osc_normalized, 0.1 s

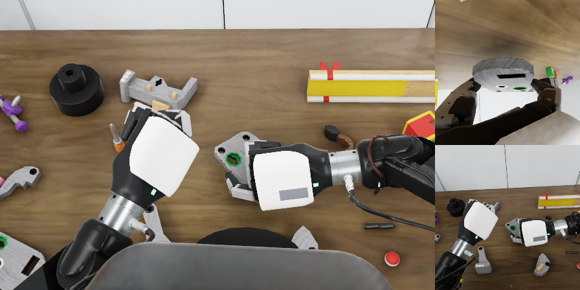R 446 -15 57, 63 44 -64, -48 87 13, 77, tips -5 90 187, -4 185 182, -14 122 115, -33 124 111, -52 127 109. L 452 131 182, 86 26 -44, 46 -78 42, 25, tips 9 120 179, 7 164 176, 17 123 114, 36 124 110, 55 127 108. Camera -5 -6 864, 52 5 -85, 0 -100 -6

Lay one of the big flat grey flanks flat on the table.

[-0.017, -0.001, -0.024, -0.051, 0.003, 0.091, -0.12, 0.000, 0.000, 0.000, 0.000, 0.000, 0.000, 0.000, 0.000, 0.000, 0.000, 0.000, 0.000, 0.000, 0.000, 0.000, 0.000, 0.000, 0.000, 0.000, 0.000, 0.000, 0.39, 0.000, 0.000, 0.000, 0.000, 0.000, 0.000, 0.000, 0.000, 0.000, 0.000, 0.000, 0.000, 0.000, 0.000, 0.000]
